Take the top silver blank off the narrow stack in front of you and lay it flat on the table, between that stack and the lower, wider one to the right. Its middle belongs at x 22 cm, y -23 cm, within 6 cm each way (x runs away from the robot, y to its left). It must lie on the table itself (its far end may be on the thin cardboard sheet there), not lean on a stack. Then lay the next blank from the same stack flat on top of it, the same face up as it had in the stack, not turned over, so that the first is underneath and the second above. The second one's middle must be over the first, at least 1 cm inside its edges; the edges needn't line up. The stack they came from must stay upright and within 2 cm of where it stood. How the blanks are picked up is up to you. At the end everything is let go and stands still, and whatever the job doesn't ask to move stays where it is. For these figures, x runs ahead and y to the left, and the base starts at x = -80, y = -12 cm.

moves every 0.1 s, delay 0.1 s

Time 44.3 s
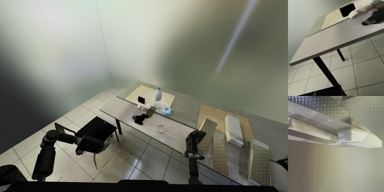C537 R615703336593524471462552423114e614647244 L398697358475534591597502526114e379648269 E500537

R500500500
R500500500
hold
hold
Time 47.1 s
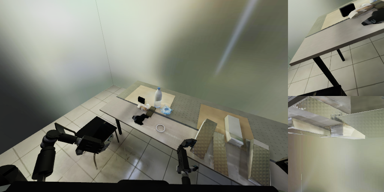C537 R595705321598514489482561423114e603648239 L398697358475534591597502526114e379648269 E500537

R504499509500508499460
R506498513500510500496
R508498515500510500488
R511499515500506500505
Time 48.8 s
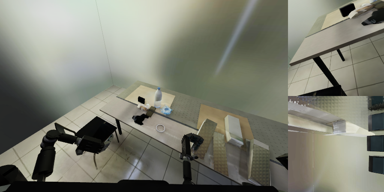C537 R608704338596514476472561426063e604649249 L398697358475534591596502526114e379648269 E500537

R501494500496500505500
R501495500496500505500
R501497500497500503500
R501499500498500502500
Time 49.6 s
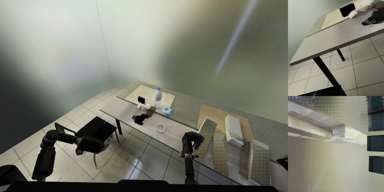C537 R608702338595519475468554422063e610648246 L398697358475534591597502526114e379648269 E500537

hold
hold
hold
hold
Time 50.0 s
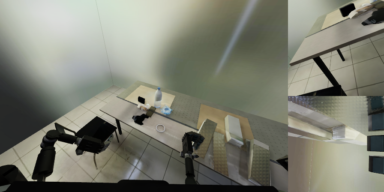C537 R608702338595520475468553421063e610648245 L398697358475534591597502526114e379648269 E500537

hold
R500500500501500499500
hold
hold
hold
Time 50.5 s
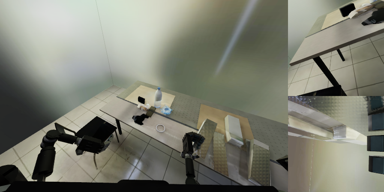C537 R609702337595519474468553422063e610648245 L398697358475534591597502526114e379648269 E500537

hold
hold
R500500500500500500483
R500499500500500500483
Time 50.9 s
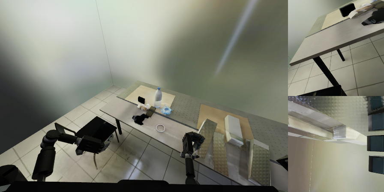C537 R609702338595519474468553422052e610648245 L398697358475534591597502526114e379648269 E500537

hold
hold
hold
hold
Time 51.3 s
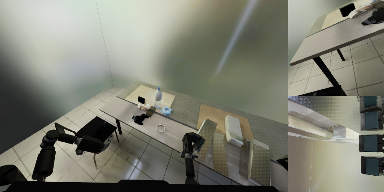C537 R609702338595519474468553422044e610648245 L398697358475534591597502526114e379648269 E500537

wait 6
R500500500
hold
hold
hold
hold
hold
R500500500500500500493
R500500500500500500493
hold
hold
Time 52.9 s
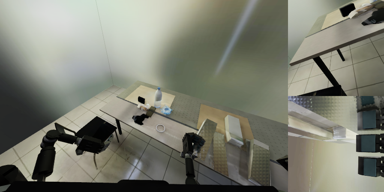C537 R609702338595519474468553422036e610648245 L398697358475534591597502526114e379648269 E500537

hold
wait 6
R500501500502500499500
R500503500503500497500
R500503500504500495500
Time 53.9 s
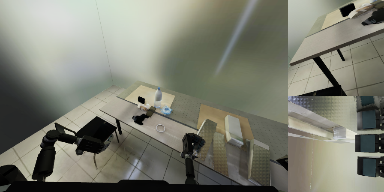C537 R609703337595519474468554422036e610648246 L398697358475534591597502526114e379648269 E500537

R500504500505500495500
R499503500504500496500
R499502501504500497500
R499501501503500498500
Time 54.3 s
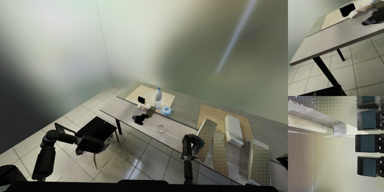C537 R609705337596514475472560426036e605649249 L398697358475534591597502526114e379648269 E500537

hold
hold
hold
hold
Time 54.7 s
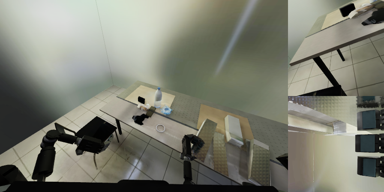C537 R609705337596513475473562426036e604649250 L398697358475534591597502526114e379648269 E500537

R500499500500500500540
R500499500500500500540
R500500500500500500531
R500500500500500500517
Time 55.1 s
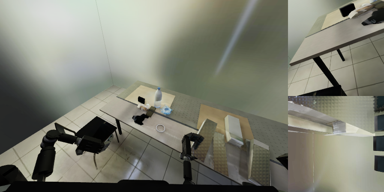C537 R609705337596513475473562427082e604649250 L398697358475534591597502526114e379648269 E500537

R500500500500500500505
hold
hold
hold
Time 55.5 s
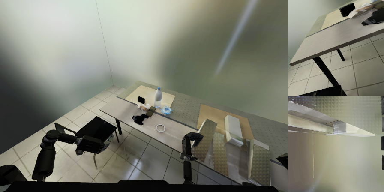C537 R609705337596513475473562427092e604649250 L398697358475534591597502526114e379648269 E500537

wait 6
R497499495500497500500
R494499491500494500500
R492500488499493500500
R492500486499492500500
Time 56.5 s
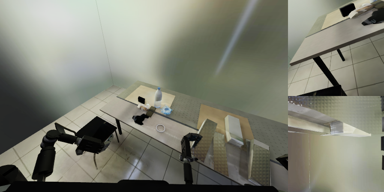C537 R607705336597514480476562426092e605649248 L398697358475534591597502526114e379648269 E500537

R493500488500493500500
R495500491500495500500
R498499496
hold
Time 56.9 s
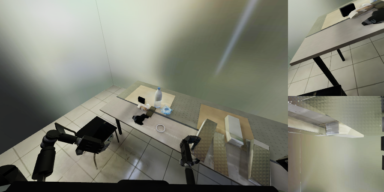C537 R604705331598514489483562423092e610648243 L398697358475534591597502526114e379648269 E500537

hold
hold
hold
R500500500500500500460
R500500500500500500460
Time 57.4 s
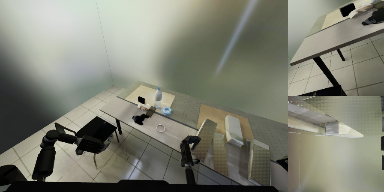C537 R604704331598514489483562423092e611648243 L398697358475534591597502526114e379648269 E500537

R500500500500500500460
R500500500500500500460
hold
R500499500500500500495
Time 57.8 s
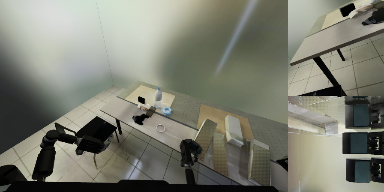C537 R604705331598514490483562423010e611648243 L398697358475534591597502526114e379648269 E500537

R500499500500500500488
hold
hold
hold
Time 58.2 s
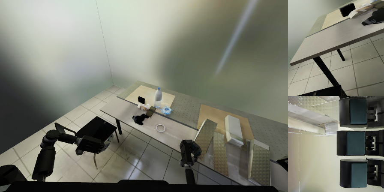C537 R604705331598514490483562423000e611648243 L398697358475534591597502526114e379648269 E500537

hold
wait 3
R500496500
R500492500500501499500
R504494504
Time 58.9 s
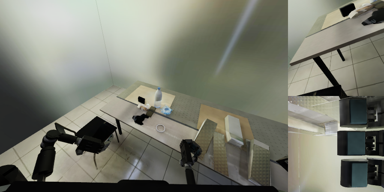C537 R603703331599513490484562423000e611648243 L398697358475534591597502526114e379648269 E500537

R508498507
R511499509
R512499511
R512500511
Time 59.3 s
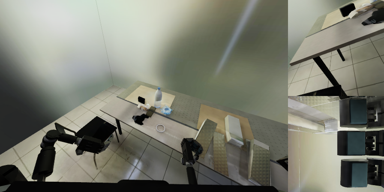C537 R607702334599513489484562423000e614648244 L398697358475534591597502526114e379648269 E500537

R511500511
R509499509
R508499507
R505500504
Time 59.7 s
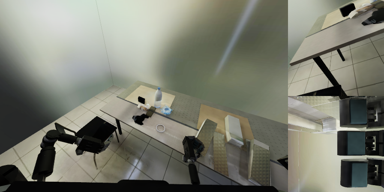C537 R611702338599512489484562423000e616647246 L398697358475534591597502526114e379648269 E500537

hold
hold
hold
R497496497
R494493494501499500500
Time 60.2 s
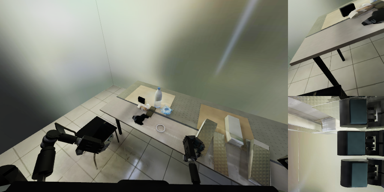C537 R612702338599513489483562423000e617647246 L398697358475534591597502526114e379648269 E500537

R495486495
R498481497
R499484499
R501489499
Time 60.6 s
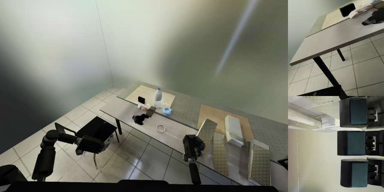C537 R610696337599513490484563424000e619647244 L398697358475534591597502526114e379648269 E500537

R501494499
R500498500
hold
hold
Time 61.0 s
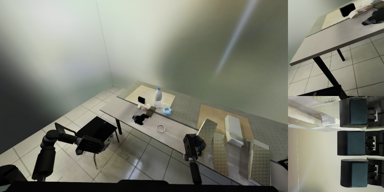C537 R610694337599513490484563424000e621646242 L398697358475534591597502526114e379648269 E500537

R505500492
R510500484500498500500
R518500471500496500500
R525500460500494499500
R531500451500493499500
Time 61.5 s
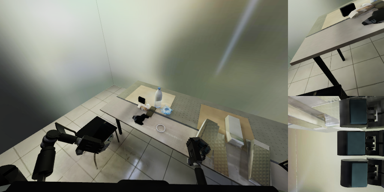C537 R615694328599514494486563423000e628643237 L398697358475534591596502526114e379648269 E500537

R534500446500492499500
R535500445500492499500
R535500445499492499500
R531501450499493499500
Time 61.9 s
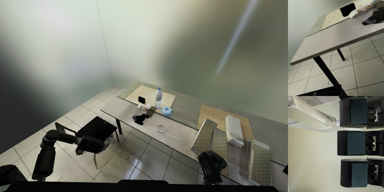C537 R629695306599514505495563422000e644633227 L398697358475534591597502526114e379648269 E500537

R528503456500493499500
R519514473499495500500
R511524487
R506527500497500501500
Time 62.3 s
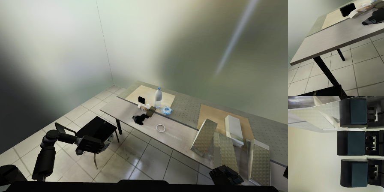C537 R639699290598513513502562421000e650627223 L398697358475534591597502526114e379648269 E500537

R505527508496500502500
R508520515495500503500
R510512520495501503500
R510507517496501502500e508495504
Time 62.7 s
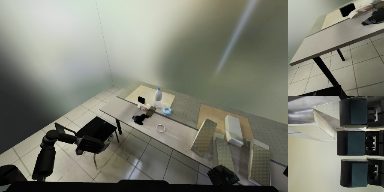C537 R641709294598518512499556417000e647630225 L398697358475534591597502526114e379648269 E500537

R508504513496501501500e506495502
R503501506
hold
hold
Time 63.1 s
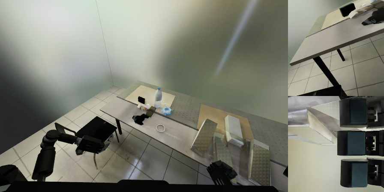C537 R644711299597520510498553415000e650629227 L398697358475534591597502526114e379648269 E500537

hold
R501502506498500502500
R501504512496499503500
R504506514493499504500
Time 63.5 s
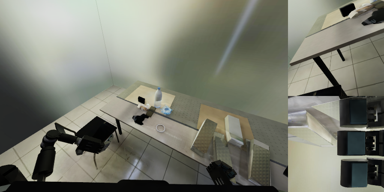C537 R644711300597522510497551414000e652628227 L398697358475534591597502526114e379648269 E500537

R506509513490500505500
R506509508489501505500
R503510504488501506500
R502508501491501505500
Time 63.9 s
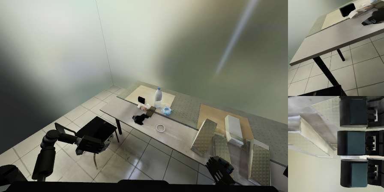C537 R645715305595531506493538408000e658623231 L398697358475534591597502526114e379648269 E500537

R502505501494500503500
R500502500497500501500
hold
hold
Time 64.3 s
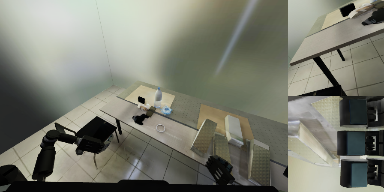C537 R646717305594534503492531405000e661621232 L398697358475534591597502526114e379648269 E500537

hold
hold
R500500500500500500540
R500500500500500500540
R500500500500500500540
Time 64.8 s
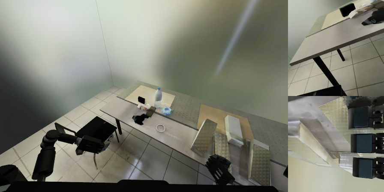C537 R646717305594534503492531405024e661621232 L398697358475534591597502526114e379648269 E500537

R500500500500500500529
R501499500500500500514
R500499501
R500500500
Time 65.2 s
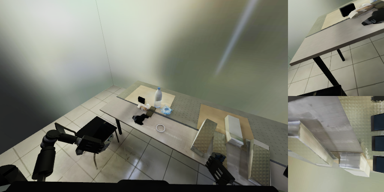C537 R646717305594535503492531405071e661621232 L398697358475534591597502526114e379648269 E500537

hold
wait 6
R497496494
R493493488501500499500
R491490482502500499500
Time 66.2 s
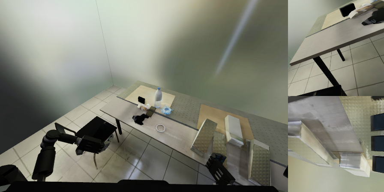C537 R645716303594534503492531405071e661620231 L398697358475534591597502526114e379648269 E500537

R489488478502500499500
R489482479503500498500
R490476481504499498500
R491469481505499498500
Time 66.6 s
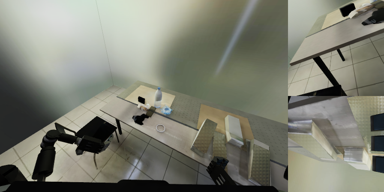C537 R641710295595531505493535407071e660619226 L398697358475534591597502526114e379648269 E500537

R491464481506499498500
R492468484505499498500
R493474487504499498500
R495482491
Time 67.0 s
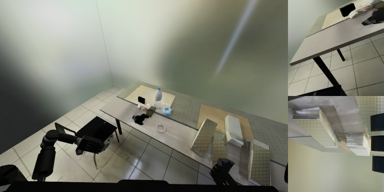C537 R637697289596528508496542409071e662615222 L398697358475534591597502526114e379648269 E500537

R497488494502499500500
R499495497
hold
hold
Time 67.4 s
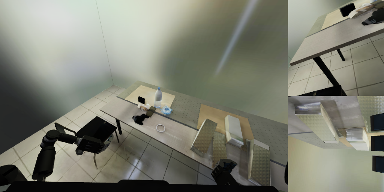C537 R636692287596527510497545411071e662613220 L398697358475534591597502526114e379648269 E500537

hold
hold
hold
hold
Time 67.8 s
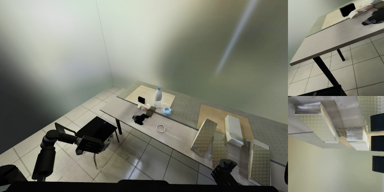C537 R636692287596527510497545411071e662613220 L398697358475534591597502526114e379648269 E500537

hold
hold
hold
hold
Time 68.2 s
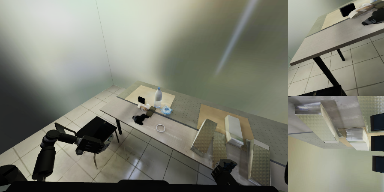C537 R636692287596527510497545411071e662613220 L398697358475534591597502526114e379648269 E500537

hold
hold
hold
hold
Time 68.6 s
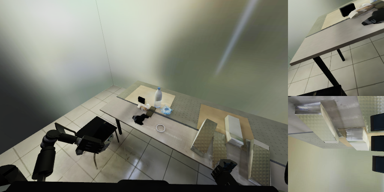C537 R636692287596527510497545411071e662613220 L398697358475534591597502526114e379648269 E500537

done
